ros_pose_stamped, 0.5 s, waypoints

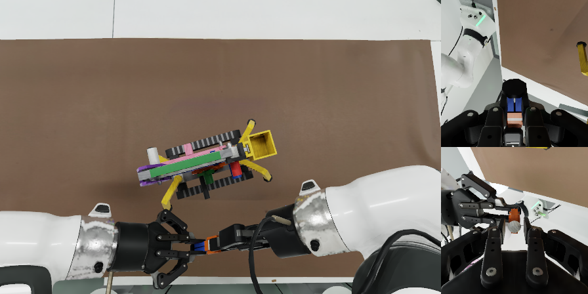R 327 -1 302, -32 78 -54, -29 -62 -73, 30. L 315 43 278, -19 -81 -55, 91 7 -42, 18. Camera 462 0 748, 11 0 -99, 0 -100 0
right_pose: {position: {x: 0.3273, y: -0.0014, z: 0.3021}, orientation: {x: -0.876, y: 0.062, z: 0.211, w: 0.430}}
right_gripper: {position: 0.0299}
left_pose: {position: {x: 0.3154, y: 0.0428, z: 0.2784}, orientation: {x: 0.526, y: 0.707, z: -0.434, w: 0.186}}
left_gripper: {position: 0.0179}

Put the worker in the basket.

right_pose: {position: {x: 0.3274, y: -0.0004, z: 0.3016}, orientation: {x: -0.874, y: 0.060, z: 0.209, w: 0.434}}
right_gripper: {position: 0.0000}
left_gripper: {position: 0.0000}
